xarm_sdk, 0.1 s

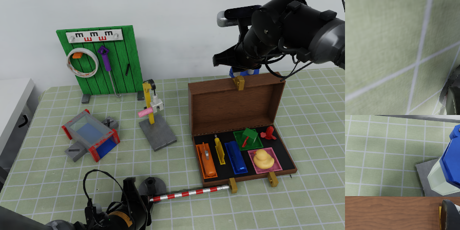R 496 -111 212, 55 7 -83, 14 -99 0, 16. L 250 119 25, 65 -26 -72, 76 11 64, 10. Camera 18 34 588, 66 3 -75, -1 -100 -5
right.set_servo_cartesian([495.8, -110.8, 212.3, 179.8, -33.8, 8.1])
right.set_gripper_position(135)
left.set_servo_cartesian([249.6, 118.6, 24.6, 138.0, 15.4, 85.0])
left.set_gripper_position(87)

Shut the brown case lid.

right.set_servo_cartesian([487.8, -111.3, 213.1, 179.9, -33.3, 7.5])
right.set_gripper_position(0)
left.set_servo_cartesian([249.7, 118.5, 24.7, 138.1, 15.4, 85.0])
left.set_gripper_position(0)
